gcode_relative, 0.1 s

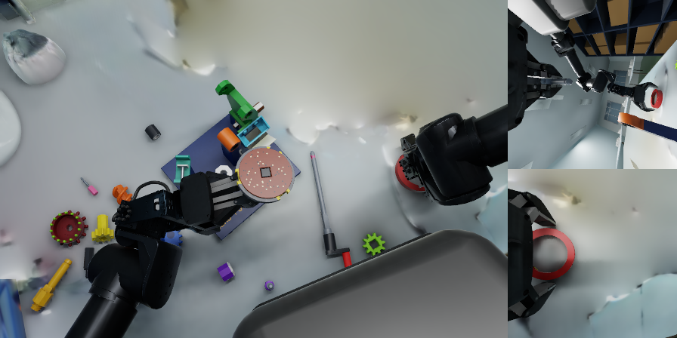R 243 -385 -1, 0 -25 -97, -100 2 0, 107. L 286 -14 285, -14 -93 35, 97 -20 -12, 11. Camera 164 42 907, 23 -9 -97, -36 -93 0

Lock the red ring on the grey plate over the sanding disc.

T1 G91 G1 X0.0 Y0.0 Z0.0 A0.0 B0.0 C0.0 S102.4
T2 G91 G1 X0.0 Y0.0 Z0.0 A0.0 B0.0 C0.0 S0.0
